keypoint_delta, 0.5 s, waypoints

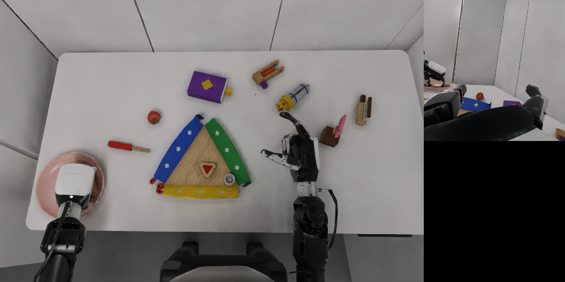R 137 700 249, -88 -26 40, 44 -14 89, 94, tips -15 94 172, -13 212 166, -14 119 104, -35 126 109, -55 129 107. L -375 831 140, -25 97 1, 10 1 100, 41, tips 3 118 176, 1 182 172, 10 120 106, 31 124 110, 49 127 105. Camera 849, -3 95 32, 100 3 0

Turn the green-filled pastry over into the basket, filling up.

R470463519504574484455520450t500506501i501494502 L509447522553510478550506497t500499500i500500500
